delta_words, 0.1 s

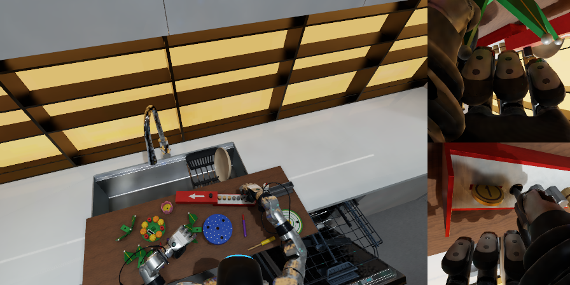R 128 973 455, -52 85 -12, 28 3 -96, 13, tips 15 -93 141, 11 -116 139, 12 -90 92, 28 -90 92, 44 -95 87. L -107 976 272, 26 89 37, 70 -44 56, 4, tips -4 104 130, -7 119 129, 0 97 84, 14 99 85, 28 102 82. Camera 1038, -1 78 63, 100 1 0

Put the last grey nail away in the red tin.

R down 4 tipleft 1 close 13t500500500 L down 2 tipaway 0 close 4t500500500i500500500
